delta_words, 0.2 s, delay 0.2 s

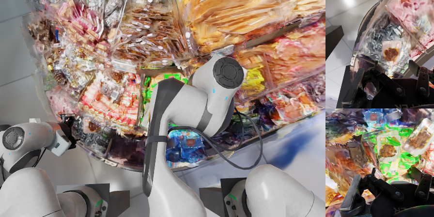R 88 792 289, -14 97 22, -99 -11 -13, 88. L -366 1038 209, 22 94 26, -5 -26 96, 78. Camera 1852, 0 96 28, 100 0 0

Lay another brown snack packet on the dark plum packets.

R right 1 down 50 away 7 tipnear 2 tipleft 1 L tipaway 0 close 1
